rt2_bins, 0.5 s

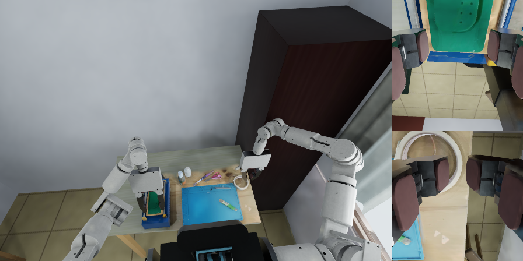R 548 -338 64, 1 0 -100, -5 -100 0, 32. L 389 264 137, -28 0 -96, 1 -100 0, 85. Camera -77 33 1257, 67 -4 -74, -10 -99 -3

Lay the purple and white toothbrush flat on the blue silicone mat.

0 128 128 128 128 128 128 144 128 128 128 128 128 128 49
